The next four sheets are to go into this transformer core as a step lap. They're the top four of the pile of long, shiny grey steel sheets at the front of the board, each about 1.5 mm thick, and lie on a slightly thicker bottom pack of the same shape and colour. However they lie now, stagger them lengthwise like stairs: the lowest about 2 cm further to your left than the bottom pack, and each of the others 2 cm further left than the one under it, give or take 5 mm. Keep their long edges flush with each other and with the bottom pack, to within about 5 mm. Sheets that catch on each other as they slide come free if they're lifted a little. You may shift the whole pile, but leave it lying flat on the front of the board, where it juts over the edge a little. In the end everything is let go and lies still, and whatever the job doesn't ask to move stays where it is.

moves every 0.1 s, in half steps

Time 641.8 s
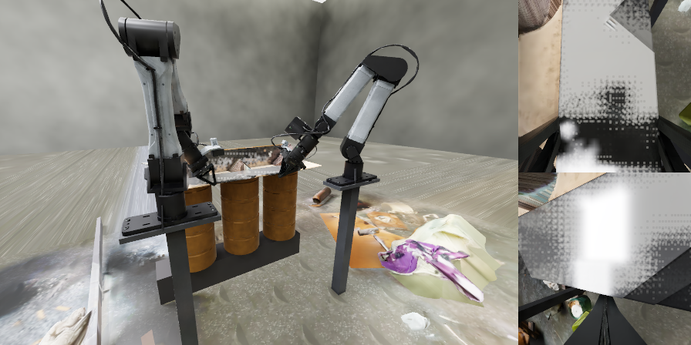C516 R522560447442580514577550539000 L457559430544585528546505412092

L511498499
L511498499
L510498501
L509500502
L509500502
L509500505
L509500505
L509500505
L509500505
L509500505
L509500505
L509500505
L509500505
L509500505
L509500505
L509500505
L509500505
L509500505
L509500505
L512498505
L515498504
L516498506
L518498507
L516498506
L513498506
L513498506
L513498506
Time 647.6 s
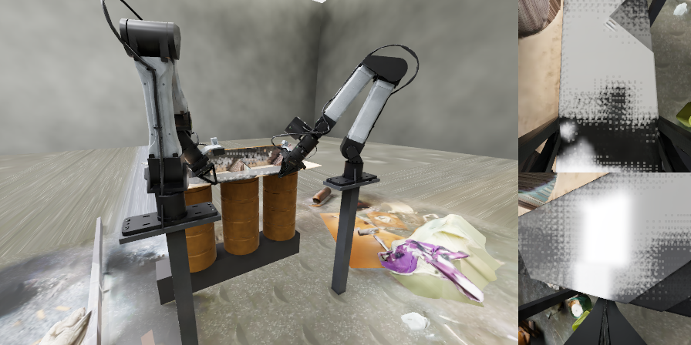C516 R522560447442580513577550539000 L458559430546585527546503411092

L497502497505504504490
L497502497505504504490
L497502497503504505490
L497502497500504506490
L497502497500504506490
L496502499500504506490
L496502499500504506490
L496502499500504506490
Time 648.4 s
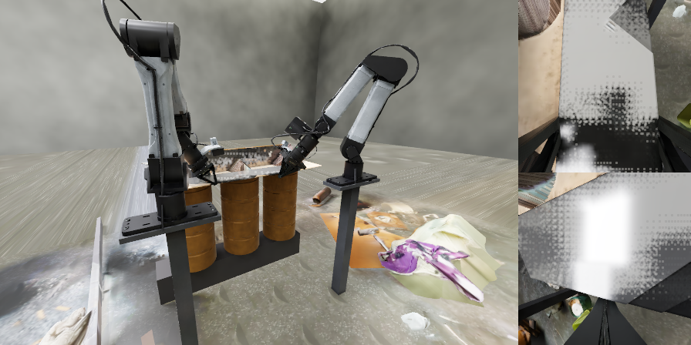C516 R522560446442580513577550539000 L458559430547584528545504411092

L500500500500502506514
L500500503500498506508
L500500503499494504506
L502498501493484499500
L500494500493482496500
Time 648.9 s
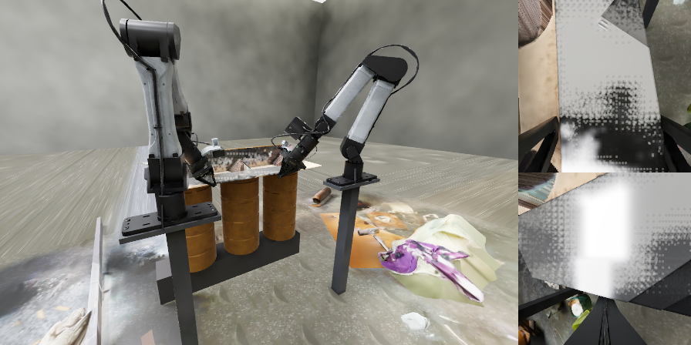C516 R522560447442580513577550539000 L458559431546585528537510408098

L501488498491480495500
L501488498491480495500
L501488498491480495500
L501488498490478494500
L500488500490478494500
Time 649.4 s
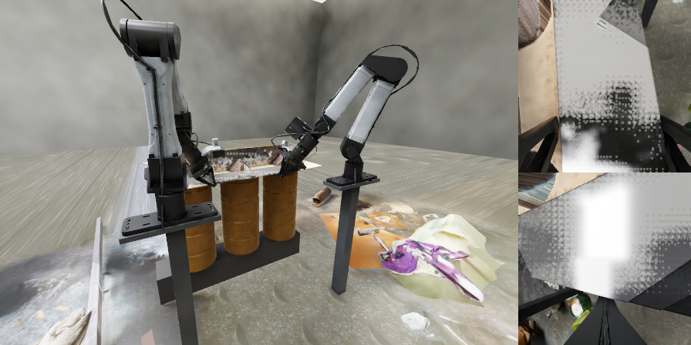C516 R522560447442580513577550539000 L458559431546585528536511407098

L500488500490478494500
L500488500490478494500
L500488500490478494500
L500490500490478494500
L501494498489480491500
L503496500491482492500
